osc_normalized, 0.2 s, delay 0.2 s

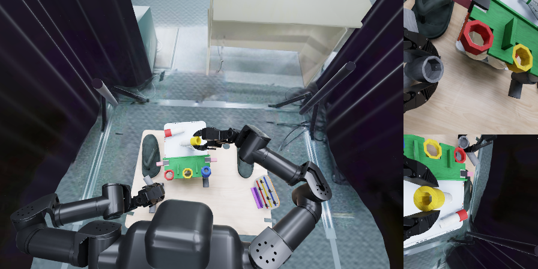R 470 -8 308, 14 73 -67, 97 4 25, 44. L 261 170 104, 41 -33 -85, -86 -45 -24, 47. Camera 58 -46 1233, 44 1 -90, 5 -100 1

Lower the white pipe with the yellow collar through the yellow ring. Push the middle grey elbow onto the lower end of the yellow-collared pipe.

[-0.099, 0.026, 0.016, -0.160, -0.023, 0.087, 1.00, 0.081, -0.107, -0.026, -0.130, -0.111, 0.141, 0.95]
